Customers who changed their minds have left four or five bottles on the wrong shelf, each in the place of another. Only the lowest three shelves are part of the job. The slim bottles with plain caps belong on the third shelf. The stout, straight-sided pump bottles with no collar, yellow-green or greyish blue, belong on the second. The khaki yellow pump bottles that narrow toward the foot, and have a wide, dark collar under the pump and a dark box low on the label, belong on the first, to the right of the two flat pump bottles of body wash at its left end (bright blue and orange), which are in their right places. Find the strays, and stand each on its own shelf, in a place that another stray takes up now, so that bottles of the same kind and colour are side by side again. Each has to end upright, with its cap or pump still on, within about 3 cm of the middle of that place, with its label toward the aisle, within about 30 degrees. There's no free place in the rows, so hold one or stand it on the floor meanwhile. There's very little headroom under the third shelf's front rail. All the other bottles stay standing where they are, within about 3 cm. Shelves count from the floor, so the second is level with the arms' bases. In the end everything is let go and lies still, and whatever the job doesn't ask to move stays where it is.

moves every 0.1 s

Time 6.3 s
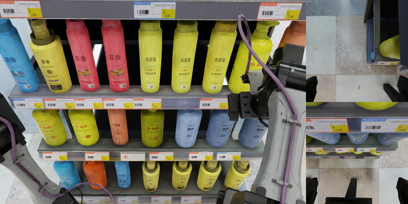C546 R570632361497589545600503502090 L374631380497589545600502502089

L494500500501496502494
L487500499502492504494
L486501495502487506500
L488497491503485507500
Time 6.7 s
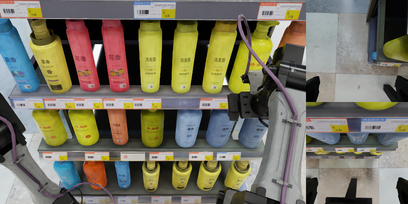C546 R570632361497589545600503502090 L372636380495590543600502508084

L493491484504482509500
L494487480504480510500
L499489474504478510500
L503491471503476509500
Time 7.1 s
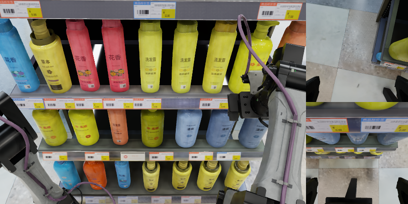C546 R570632361497589545600503502090 L373636374482589542597508524084

L511494469502475509500
L515494469502474509500
L523495473502475510500
L528496478502476510500
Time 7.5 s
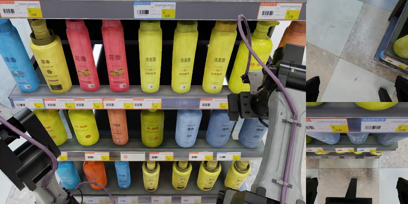C546 R570632361497589545600503502090 L381638364468588535588515544084

L519495486502482508500
L519496489503482508500
L522500492503482508500
L522502492502484507500
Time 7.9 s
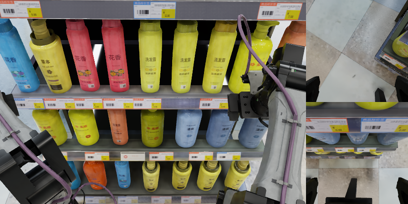C546 R570632361497589545600503502090 L391639362459586530582520554084

L526499493504485508500
L526499494505485508500
L524503493504486507500
L527503496506487507500
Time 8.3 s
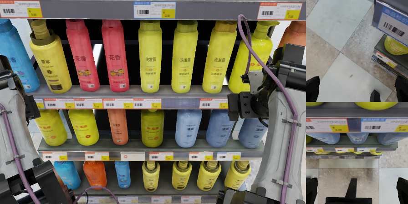C546 R570632361497589545600503502090 L403641362453583530577523559084

L527505496506487507500
L525505495506488506500
R500497504503499500500 L526506495507489506500
R500494508507498500500 L527507495508489506500
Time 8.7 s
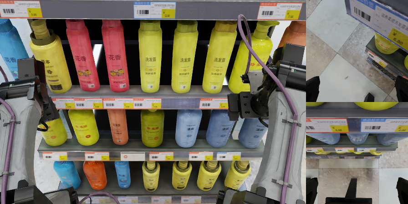C546 R570632361497589546600502502090 L414644364449580533575523562084

R500493510509498500500 L524507494508490506500
R500491511511497501500 L525507495509491506500
R500490510513497501500 L525507496511491506500
R499491510512497501500 L522506497511492506500
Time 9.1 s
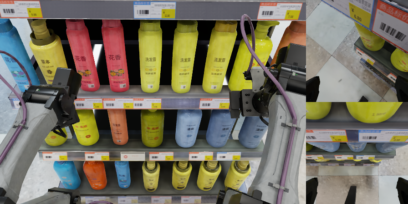C546 R571629363497584554600502502090 L428648365447576539576521562084

R498490509514497501500 L523507498511493506500
R498488509515497501500 L524507499512494506500
R500487509515497501500 L524508499512496507500
R500485509516496501500 L526508499513497506500
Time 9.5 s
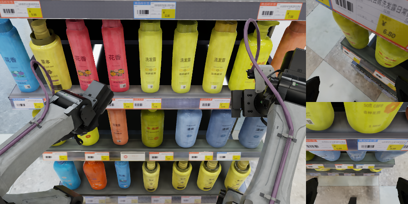C546 R572627364497577564600502502090 L440653366447571547578517561084

R500485508517496501500 L525507500514497507500
R499485507517496500500 L526506501514498507500
R498483506518496500500 L527507500515500507500
R498481506519496500500 L527506500516501507500
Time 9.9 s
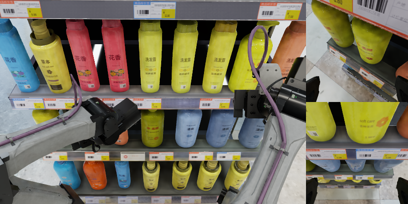C546 R573623365497566575600502502090 L453658367448564557580514558084

R499482506519496500500 L525505500516501507500
R498482505519496499500 L526505500517502507500
R498480505519496498500 L527506500518504506500
R498480504518496498500 L525505500518505506500
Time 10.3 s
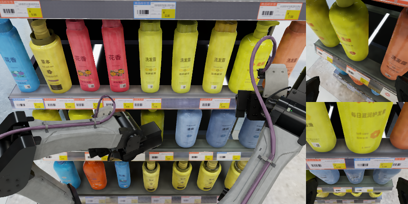C546 R574619365498554584600502501090 L465663366449555567584512554084

R499479504518497498500 L526506502519506505500
R500480504518497498500 L529507503520508504500
R499482503516497498500 L524504503518507504500
R501481503516498498500 L525507503520509503500
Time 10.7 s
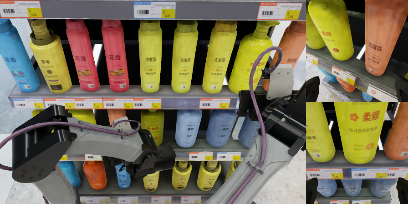C546 R575615365500541591600500500090 L475668365454544577588508548084

R502480503517499498500 L527509504521511502500
R504481504517500498500 L527514505522513502500
R505481506516501498500 L528515506522515500500
R507482509513502498500 L529513511519515499500
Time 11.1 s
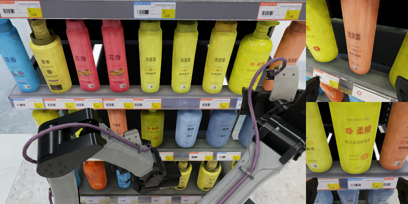C546 R577612366503529596600498498090 L483676365464531588593501537084

R510484512511503498500 L532511514516516499500
R506488515508501499500 L516500515512513500500
R501492516505500499500 L501489514510509500500
R500495515503499500500 L492477514509505499500
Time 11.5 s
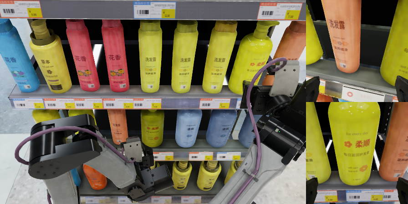C546 R577610369501523597600497499090 L484682368477525594597500524084

R502498513 L491474514509502499500
R504500511 L492479511507501500500
R502500509501501501500 L492486507505500502500
R502500507 L492490506504499502500
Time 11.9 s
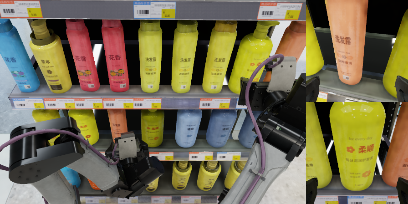C546 R577609372501522597600498500090 L482678370479521596598498521084

R502500506501500501500 L492493504503499502500
R501501506 L490496503502498502500
R501501507 L489497503501498502500
R500501507500499501500 L489497503
